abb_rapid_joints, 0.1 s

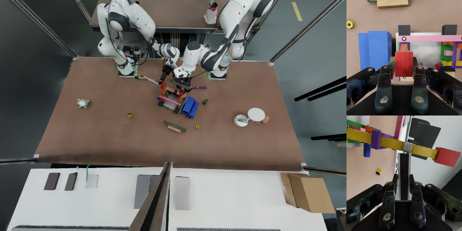R joints 66 26 19 -121 -74 81 47, 304 -105 216, 89 -42 -18, 26 15 95, 24. L joints -82 1 35 -121 5 136 -26, 429 88 288, 24 -11 -97, -42 -91 0, 29. Camera 877 25 1053, -31 0 -95, -2 100 0
T_ROB_R: MoveAbsJ [66.1,25.6,19.0,-120.6,-74.1,81.4,46.6], vmax, fine, tool0;
T_ROB_R: g_MoveTo 23.6;
T_ROB_L: MoveAbsJ [-81.6,1.5,35.0,-120.5,4.8,135.6,-26.2], vmax, fine, tool0;
T_ROB_L: g_MoveTo 28.8;

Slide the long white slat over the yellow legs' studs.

T_ROB_R: MoveAbsJ [65.4,22.7,19.8,-122.3,-72.6,82.5,44.3], vmax, fine, tool0;
T_ROB_R: g_MoveTo 0.0;
T_ROB_L: g_MoveTo 0.0;
